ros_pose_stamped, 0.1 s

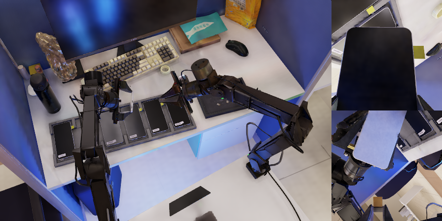R 319 -54 269, 40 80 -44, -65 -8 -75, 11. L 424 33 170, 2 -70 -71, 73 -48 49, 76. Camera -226 225 1209, 45 -24 -86, -48 -88 -1
right_pose: {position: {x: 0.3194, y: -0.0540, z: 0.2689}, orientation: {x: -0.734, y: 0.423, z: 0.031, w: 0.530}}
right_gripper: {position: 0.0109}
left_pose: {position: {x: 0.4235, y: 0.0327, z: 0.1700}, orientation: {x: 0.847, y: 0.372, z: -0.142, w: 0.352}}
left_gripper: {position: 0.0759}

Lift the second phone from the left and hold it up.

right_pose: {position: {x: 0.3228, y: -0.0323, z: 0.2848}, orientation: {x: -0.692, y: 0.434, z: 0.035, w: 0.576}}
right_gripper: {position: 0.0000}
left_pose: {position: {x: 0.4135, y: 0.0137, z: 0.1741}, orientation: {x: 0.811, y: 0.404, z: -0.211, w: 0.367}}
left_gripper: {position: 0.0618}
